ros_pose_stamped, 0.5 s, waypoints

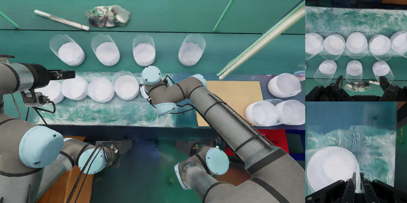R 350 11 138, -1 -1 -100, -100 0 1, 12. L 368 368 429, 48 0 -88, 0 100 0, 88. Camera 140 8 910, 23 0 -97, 0 -100 0
right_pose: {position: {x: 0.3502, y: 0.0112, z: 0.1379}, orientation: {x: 0.705, y: -0.709, z: -0.001, w: 0.006}}
right_gripper: {position: 0.0115}
left_pose: {position: {x: 0.3677, y: 0.3676, z: 0.4287}, orientation: {x: -0.001, y: 0.969, z: 0.002, w: 0.246}}
left_gripper: {position: 0.0876}

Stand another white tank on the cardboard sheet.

right_pose: {position: {x: 0.3512, y: 0.0050, z: 0.1458}, orientation: {x: 0.706, y: -0.708, z: 0.001, w: 0.001}}
right_gripper: {position: 0.0001}
